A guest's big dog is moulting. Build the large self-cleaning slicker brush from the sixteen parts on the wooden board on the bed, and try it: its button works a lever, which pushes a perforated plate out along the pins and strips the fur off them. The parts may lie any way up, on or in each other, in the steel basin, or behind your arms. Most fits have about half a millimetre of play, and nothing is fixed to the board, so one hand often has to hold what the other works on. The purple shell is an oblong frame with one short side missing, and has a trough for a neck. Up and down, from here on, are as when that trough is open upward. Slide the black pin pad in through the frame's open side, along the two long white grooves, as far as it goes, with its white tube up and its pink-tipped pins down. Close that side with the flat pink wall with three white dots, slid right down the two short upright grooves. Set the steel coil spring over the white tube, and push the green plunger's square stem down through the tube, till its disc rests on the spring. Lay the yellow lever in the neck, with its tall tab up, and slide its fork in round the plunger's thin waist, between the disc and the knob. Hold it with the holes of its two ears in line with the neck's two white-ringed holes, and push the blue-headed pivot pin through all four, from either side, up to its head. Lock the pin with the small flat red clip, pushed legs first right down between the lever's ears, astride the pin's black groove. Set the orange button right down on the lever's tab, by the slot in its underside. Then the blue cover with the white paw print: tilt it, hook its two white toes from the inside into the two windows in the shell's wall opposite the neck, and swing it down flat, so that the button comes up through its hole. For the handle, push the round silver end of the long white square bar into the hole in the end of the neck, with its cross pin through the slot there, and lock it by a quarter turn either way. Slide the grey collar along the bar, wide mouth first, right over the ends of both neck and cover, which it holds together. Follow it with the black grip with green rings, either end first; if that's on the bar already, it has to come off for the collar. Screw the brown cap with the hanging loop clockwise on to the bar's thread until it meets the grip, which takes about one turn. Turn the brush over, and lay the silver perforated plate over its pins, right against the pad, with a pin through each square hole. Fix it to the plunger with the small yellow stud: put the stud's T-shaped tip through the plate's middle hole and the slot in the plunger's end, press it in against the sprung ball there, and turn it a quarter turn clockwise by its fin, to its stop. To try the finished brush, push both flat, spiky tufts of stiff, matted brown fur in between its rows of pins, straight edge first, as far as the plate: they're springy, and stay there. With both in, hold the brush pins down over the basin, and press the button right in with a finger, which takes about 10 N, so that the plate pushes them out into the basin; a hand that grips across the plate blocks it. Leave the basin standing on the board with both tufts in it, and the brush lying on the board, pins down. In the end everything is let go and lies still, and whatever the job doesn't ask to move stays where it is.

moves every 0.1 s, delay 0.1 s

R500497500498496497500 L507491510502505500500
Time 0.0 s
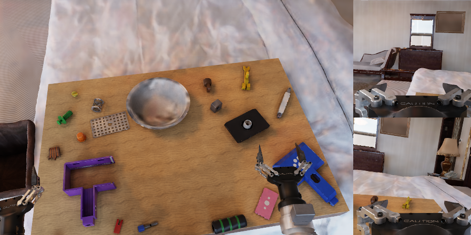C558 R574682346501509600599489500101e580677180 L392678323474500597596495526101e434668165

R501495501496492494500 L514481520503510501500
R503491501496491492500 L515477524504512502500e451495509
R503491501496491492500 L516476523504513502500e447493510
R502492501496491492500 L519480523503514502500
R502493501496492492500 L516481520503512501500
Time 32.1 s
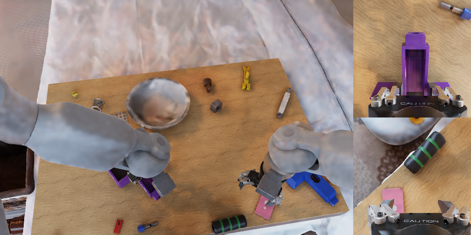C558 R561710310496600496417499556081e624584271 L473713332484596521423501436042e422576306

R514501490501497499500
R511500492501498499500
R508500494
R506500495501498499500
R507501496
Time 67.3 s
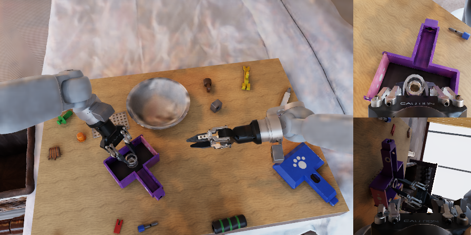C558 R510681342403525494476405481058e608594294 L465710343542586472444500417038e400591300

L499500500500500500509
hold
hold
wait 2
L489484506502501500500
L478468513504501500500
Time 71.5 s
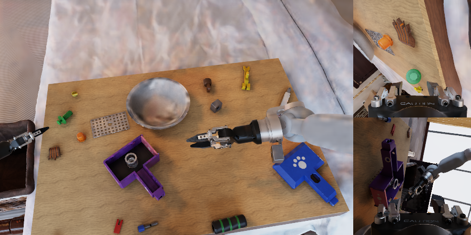C558 R510681342403525494476405481058e608594294 L386715375560536571432570522047e371619272

hold
hold
hold
hold
L506504507499500500483
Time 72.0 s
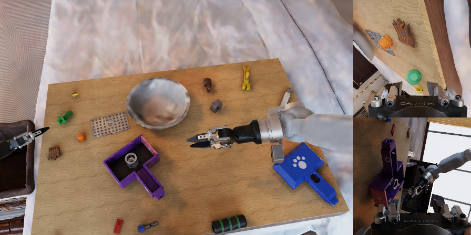C558 R510681342403525494476405481058e608594294 L386715375560536571432570522047e372619273

L512507513498501500483
L512506511498501500488
L507505509
L505505508e508501513
L507505508e510501514
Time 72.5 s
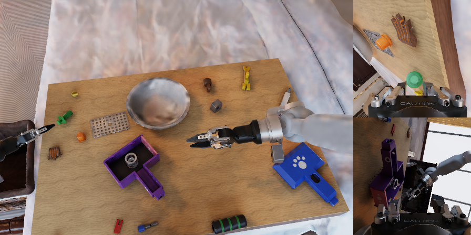C558 R510681342403525494476405481058e608594294 L391717380560537571432571521031e375621277

L506505505
L504504505
L504504505
L505504505
L503502504
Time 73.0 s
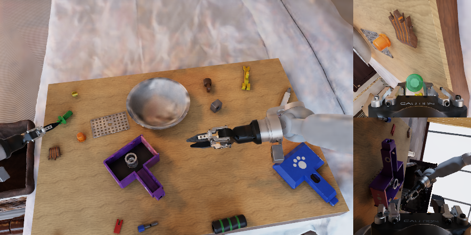C558 R510681342403525494476405481058e608594294 L394719383561537570432570521031e378622281

L502502502e506498508
L501502502e506498509
L502502500
L500500501
L500500501500500500475
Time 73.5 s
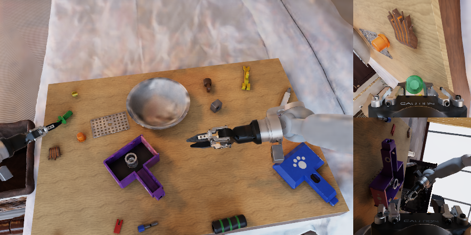C558 R510681342403525494476405481058e608594294 L394720384560538570432570521031e380622283

L500500500500500500475
L501500500500500500484
L500500500500500500491
L500500500499500500491
L500500500499500500491
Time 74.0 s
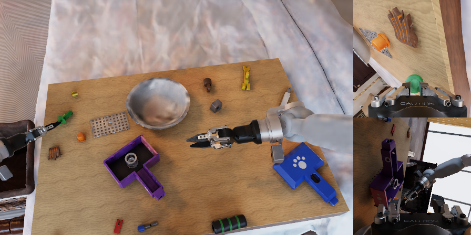C558 R510681342403525494476405481058e608594294 L394720384561538570432570521016e379620283

hold
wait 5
L505482496498499501490
L511464493495498502490
L523460489490497503490
L535469483485496503490
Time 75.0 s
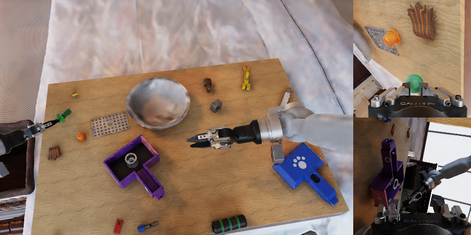C558 R510681342403525494476405481058e608594294 L397711381556548568428568512016e376607278

L540474481485496502490
L537478482486497502490
L528484487489498502490
L527485488489498502490
L529486485487497503490
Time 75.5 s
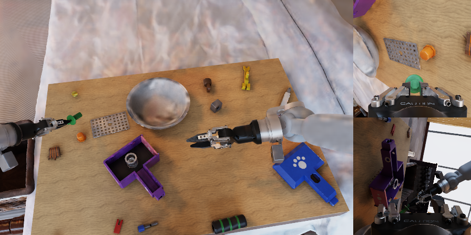C558 R510681342403525494476405481058e608594294 L411703373548567557423563489016e375585270

L527486489490498503490
L527487488490498503490
L528490484486496504490
L526489488490498503490
L527489489490499503490e514482506
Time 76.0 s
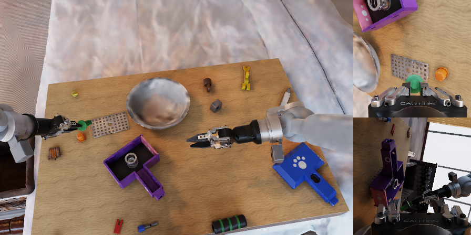C558 R510681342403525494476405481058e608594294 L425697366540581544420554473016e381573271

L528491484486496503490
L527489491490498502490
L525491489490498503490
L527493485486496504490
L526491490490499503490
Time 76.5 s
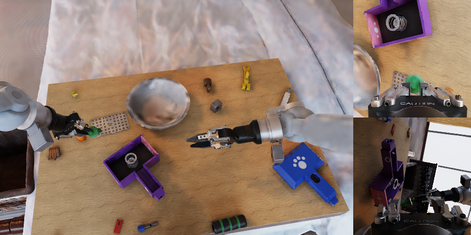C558 R510681342403525494476405481058e608594294 L437694358532591525420540455016e391564276

L524493491490499504490
L527495486486496505490
L524494492491498503490e521494513
L523497490490498503490e518498513
L527497485486496504490
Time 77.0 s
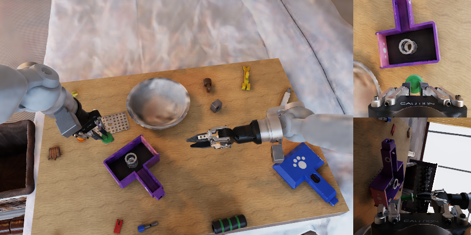C558 R510681342403525494476405481058e608594294 L447692351524597507421524444016e405557284

L525496492490499503490
L520498494492498502490
L519500491490497503490e514506514
L520499492491498503490e512507513
L517499496494498501490
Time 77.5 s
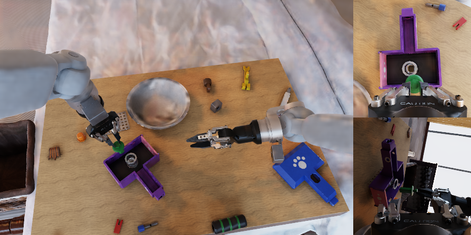C558 R510681342403525494476405481058e608594294 L459690345519598489422508438016e414558290

L513502497495498501490
L510504497496498501490
L508504497497499501490
L507503498497499501490e498509506
L508503498497499501490e497510507
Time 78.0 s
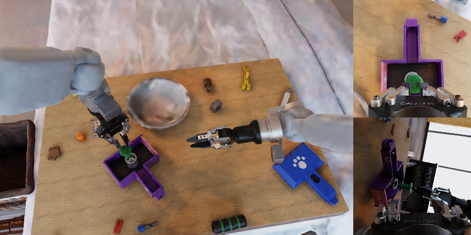C558 R510681342403525494476405481058e608594294 L463692343516597483423501436016e418560294

L507502499
L504503500
L502505501
L502505501
L501502501e497505502
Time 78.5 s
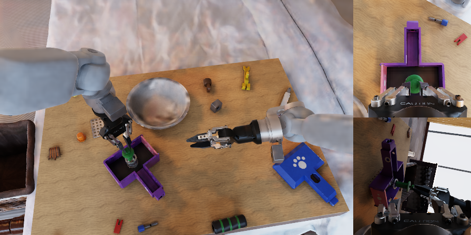C558 R510681342403525494476405481058e608594294 L464693342516597481424500435016e417562296

hold
hold
hold
hold
L501499501498500499490
L501498501
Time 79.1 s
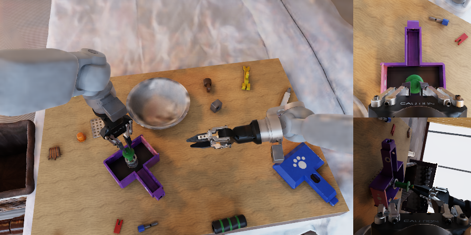C558 R510681342403525494476405481058e608594294 L464693342516597480424500435016e417563296

L501497503498501498490
L501496501497501498490
L501498502
L501499502e495504501
L501500500e495503500
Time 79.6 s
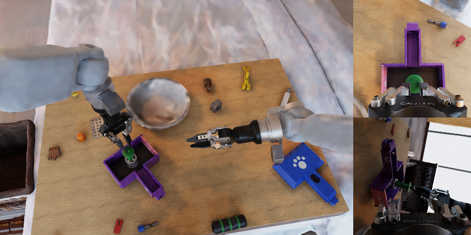C558 R510681342403525494476405481058e608594294 L465692343518596477423499436016e417565297

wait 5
L501500500
hold
L501503500
L500506500e493507501
L500505500e492507501
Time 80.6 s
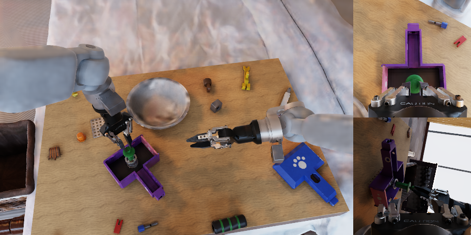C558 R510681342403525494476405481058e608594294 L465693343518596477423499436016e415566297

L500505500
L500506500
L499506500
L499506500
L499507500
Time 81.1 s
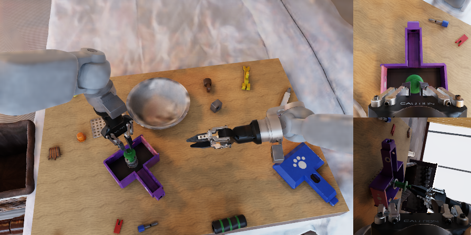C558 R510681342403525494476405481058e608594294 L465696343518596477423499436016e414569298

L499506501
L499506501
L499507501e496506501
L499506500e495506501
L500505500
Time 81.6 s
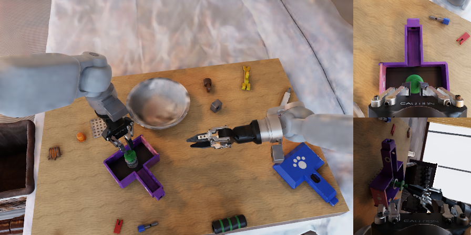C558 R510681342403525494476405481058e608594294 L465699343518596477423499436016e414571300

L500506500
L500505500
L500506500
L500507500
L499506500
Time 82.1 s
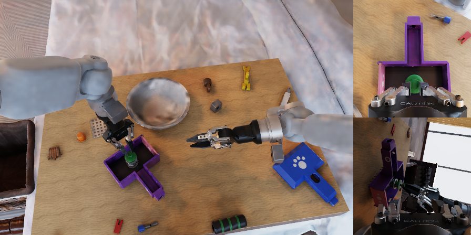C558 R510681342403525494476405481058e608594294 L465702343518596477423499436016e413573300

L499506500
L499507500
L499506500
L499503501
hold
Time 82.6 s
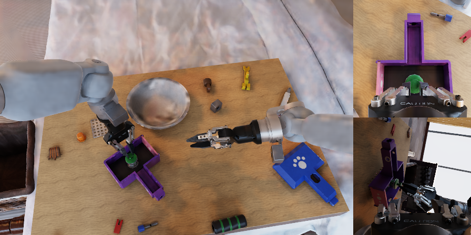C558 R510681342403525494476405481058e608594294 L465704343518596477423499436016e413574301

hold
hold
L499501500501500500514
L499500500501500500511
L499500499500500500508
L500499500
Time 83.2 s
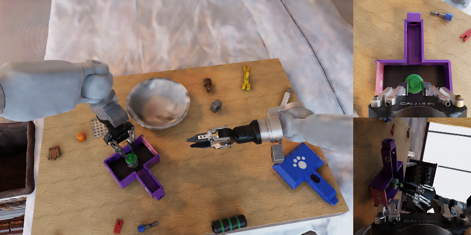C558 R510681342403525494476405481058e608593294 L465704343518596478423500436026e413574301

hold
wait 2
R508504512502504495484 L499488502
R516508525504507490484 L496477504
R517505525505507491489 L496477507
R517506525505507491500 L499487499500495498500
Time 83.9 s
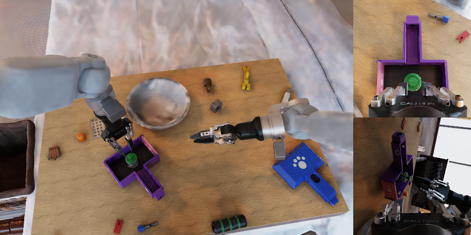C558 R514684349406535502465409479043e609590293 L463698344518596477423499436026e412571299

R520509527505508490500 L500494490499491497500
R517506524505507491500 L499497488499492498500
R517506524505507491500e497488498 L501502484499490497525
R518507527505507490500e496488499 L502507479499487496525
R516507523504506491500 L500508478498489496518
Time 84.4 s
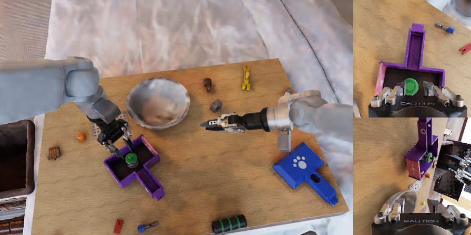C558 R524689362416551518446418478043e609585291 L464697338528594481436503423047e405570293

R516506525505507491500 L502507477498489496500e477505485
R519509528506508490500 L502507477499486496500e474505482
R515506523505506491500 L503506478499489496500
R516507523504506491500 L502506478498489496500
R518508527505508490500 L503507477498487496500
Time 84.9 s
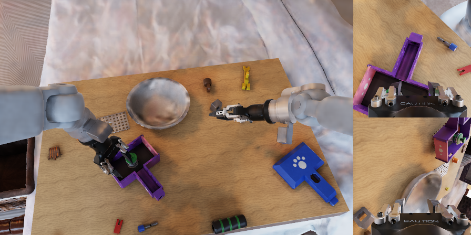C558 R532693375428562532431431479043e607582291 L465701328538591486454505411051e393571285

R516507524505507491500 L501508478498489496500
R516507523504506491500 L502507478499489496500
R518508526505507490500 L502508478499486496500
R516506524505506491500 L502506477498488496500
R516507523504507491500 L502506477498489496500
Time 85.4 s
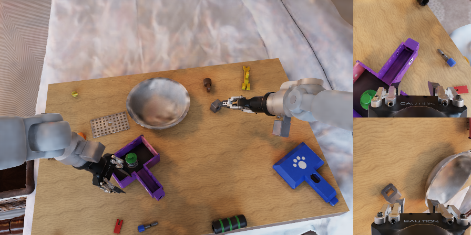C558 R541697388445569546418445484043e604580293 L465704318547588493476505403051e383575276

R519509528505508489500 L502507477498487496500
R516509523504506491500 L502507478498489496500
R516509523504506491500 L503507478498489496500e479517476
R520510527505508489500 L502507477499486496500e477521471
R515509523505507491500 L503507478499488496500
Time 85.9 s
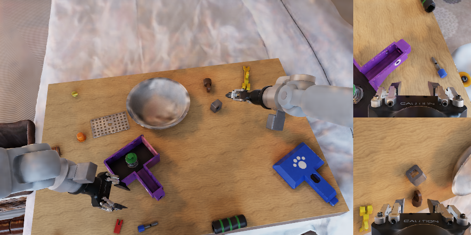C558 R552701402466573559408463492043e598581298 L466708308554584504500505400051e374582265

R515509523504506491500 L503507477498489496500
R518510526505507490500 L502507478498487496500
R515508524505506491500 L502506478498489496500
R515510522504507491500 L503506478499489496500
R519510527505508489500 L502507478499487496500
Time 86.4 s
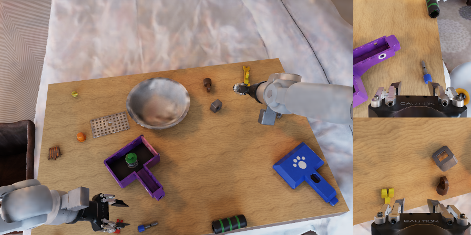C558 R561705414486572568402479502043e590584304 L466711298557581514521502402051e365591251

R514509524504506491500 L503506478498489496500
R512508520503505493500 L502504486499493497500e494513479
R513506518504505493500 L501503492499496499500e497507488
R510506516503504494500 L500502495500497499500
R508506512502504495500 L500501496500498499500
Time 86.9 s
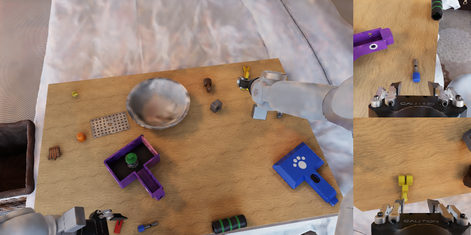C558 R567708424502568573401493510043e583590309 L467713292559578520533499406051e362597241

R508504510502503496500 L499502496499498500500
R505504507501502497500 L500501498
R505503506501502498500
R504502506501502498500e501508501
R505503506501502498500e502509501
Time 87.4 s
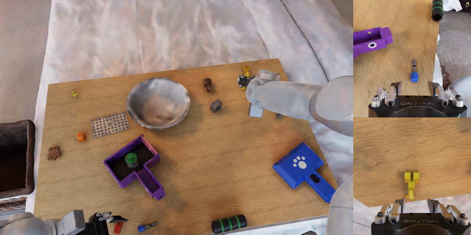C558 R570709428509566575401498514043e579594311 L468713291559578520535498406051e362597241

R505503505501502498500
R506503505501502497500
R502502504
R501501501
hold
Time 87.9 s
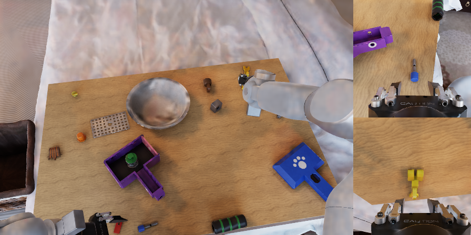C558 R572710430513565575401500516043e578598312 L467714291559578520535498406051e362599240

hold
hold
R502507508500500500479 L506509502501500499480
R503513515500500500479 L511516503501500499480
R502512512500500500486 L508512504500498499486
R501510510 L509511503e506491540
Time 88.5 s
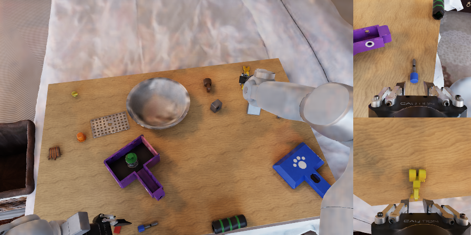C558 R573714434513565575401501516023e577602313 L470718292559577522536499407032e361605240

R500509510 L509511502
R500509509e501517501 L507510501
R500507507e503515500 L505508502
R502506506 L505506502
R503505506 L505505502
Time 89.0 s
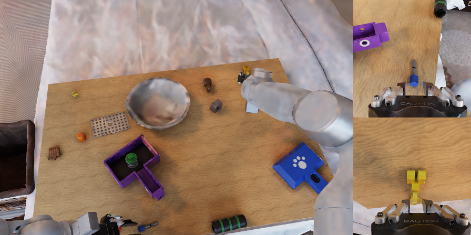C558 R574717438513565575401501517023e576609314 L473722292559578521535499407032e364603255

R500506506 L505505502
R499505504 L504505503
R499504503 L503504503
R499503503 L503503502
R499502502 L502501501
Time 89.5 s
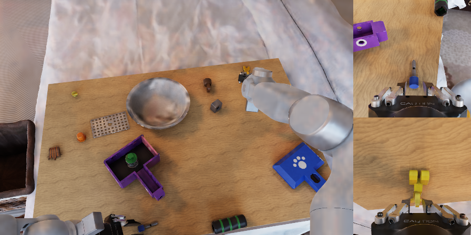C558 R574719440513564575401501517023e575612314 L475724293559578521535499406032e366604260

R499502500
R498501500500500501477 L500499502501501499475
R498501500500500501477 L500499502501501499475
R499501500500500501486 L500500502500500500483
R499501500500500501492 L500500501500500500491
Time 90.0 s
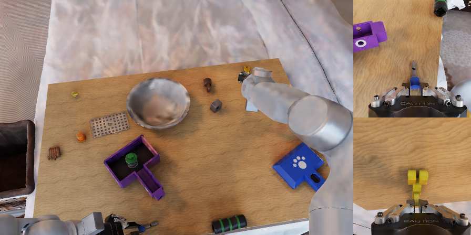C558 R574719441513564575401500516009e574613314 L475724293560577521535499406017e366604261

R500501499500500500492 L500500501501500500490
R500501499500500500492 L500500500501500500490
hold
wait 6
R497487496 L499488502
R495472493500498500492 L499476503500499500490
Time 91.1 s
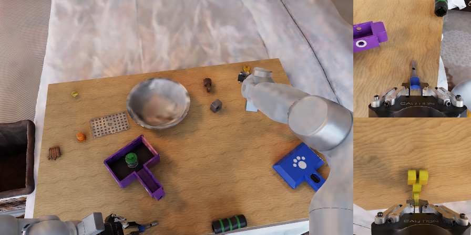C558 R573719439513565575401500517009e575610314 L475723293560577521535499406017e365604258

R487469487501496500492 L498476509501495499490
R482475481501495500492 L496484512501493498490
R478486476500494500492 L494489512501493498490
R478487476501494500492 L493492514501492498490
R479488475501495500492 L493493515501491498490
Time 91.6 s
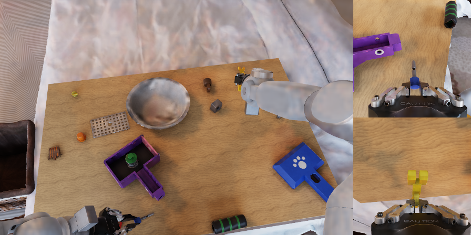C558 R564709429506564576400500508009e580597311 L473715298559575529545499411017e362604246

R477489474500495500492e511481492 L492494517502490498490
R484491484500496500492e509488494 L495496511501494498490
R484490484501496501492 L495496511501494498490
R480489479502495500492 L493495515501492498490
R477490474501494500492 L492494516502491498490
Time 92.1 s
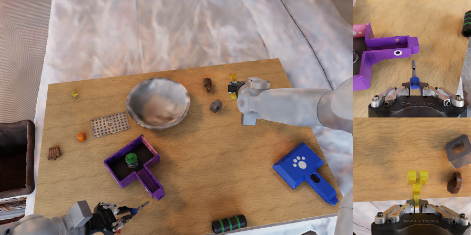C558 R554706417500564577400500499009e584589308 L469713304556573539557499418017e361607241

R484493483500496500492 L495495511502494499490
R486492484501496500492 L498497507501497499490
R481490479501495500492 L499497506500498499490
R477491473500494500492 L497498507500497499490
R485492484501496500492 L497498505
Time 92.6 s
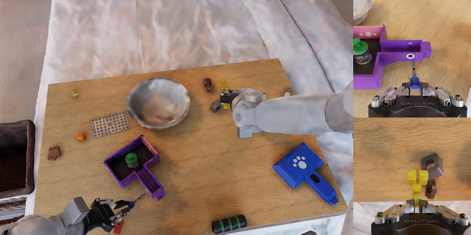C558 R544703405492565576401500490009e585583306 L468712308555571544563499422017e361608238

R486493484501497500492 L498499503
R482492479501496500492 L499499502
R476492474501494500492
R484493484501496500492
R483494483501496500492
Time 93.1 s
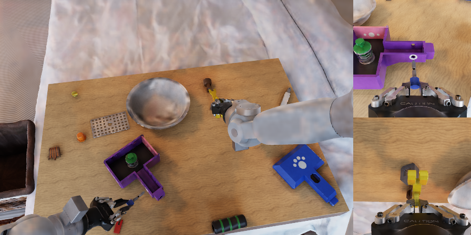C558 R535702394486564575402499483009e584578304 L467711309555571544564499423017e361608238

R480492479501495499492
R475494473500493499492
R484494484501495500492
R485495484501496500492
R480494479501495500492
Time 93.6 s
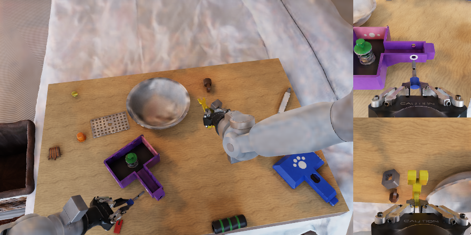C558 R527700384481564574403500475009e583575303 L467711309555571544564499423017e361608238

R474494473501494500492e503499498
R483495483501496500492e507503498
R483497482500496501492
R480497478501495500492
R475495473501494500492
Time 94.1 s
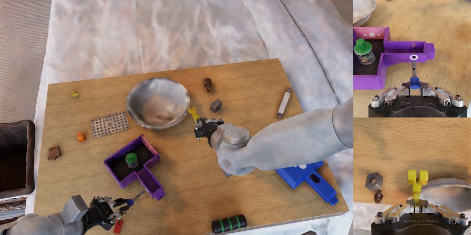C558 R517699372474564573406500466009e584574303 L467711309555571544564499423017e361608238

R482496483501496500492e504503500
R482496484501496500492e507506500
R480498478500495501492
R475498472500493501492
R483498482500496500492
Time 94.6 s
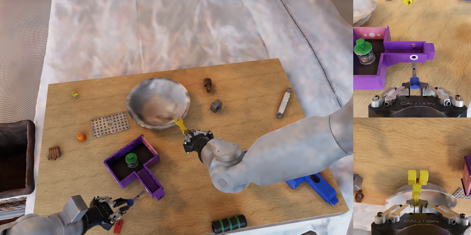C558 R506698360467563570410500457009e583576304 L467711309555571544564499423017e361608238

R483498482500496500492e504509503
R479497478501495500492e505512504
R476499472500494501492
R482500481500496501492
R482500482501496500492e500511505
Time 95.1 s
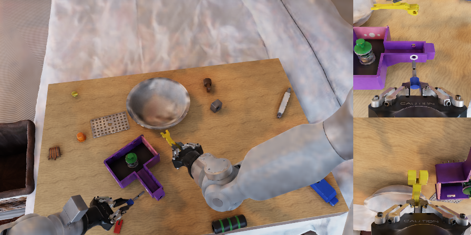C558 R497697349462564567413500450009e582579305 L467711309555571544564499423017e361608238

R478499478501495500492e500515506
R475501471499494501492
R483500481500496500492
R483500482501496500492e498514505
R480500481501495501492e500519506
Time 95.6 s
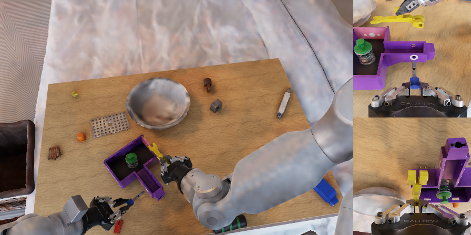C558 R488697339457563565418502443009e579584308 L467711309555571544564499423017e361608238

R481503478499496501492
R485501484500497500492
R488500489e501513503
R490501493500498500492e506517503
R492504494500498501492
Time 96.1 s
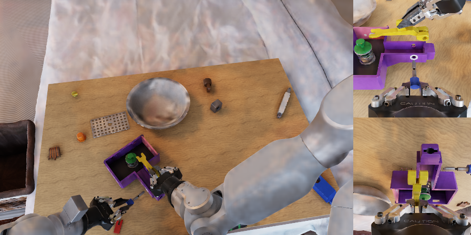C558 R481699330453564561421501439009e578590311 L467711309555571544564499423017e361608238

R492503496
R494504497
R493503498500499500492e502512502
R493501499e506513501
R497503503
